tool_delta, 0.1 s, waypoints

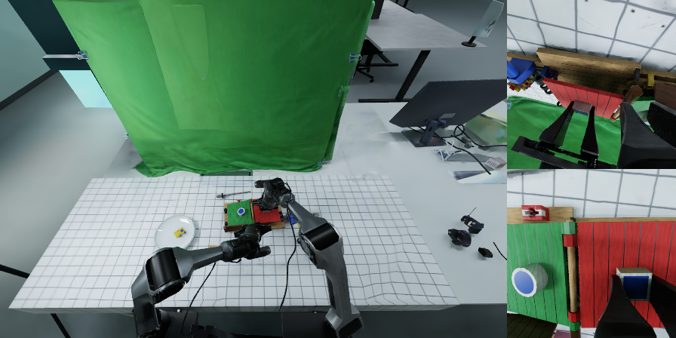R 48 827 481, -8 98 16, 99 7 12, 30. L -11 815 385, 6 75 66, -98 17 -11, 22. Camera 899, -1 76 65, 100 1 0

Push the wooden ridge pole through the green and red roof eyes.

R500500499501499499470 L499500494500500499499
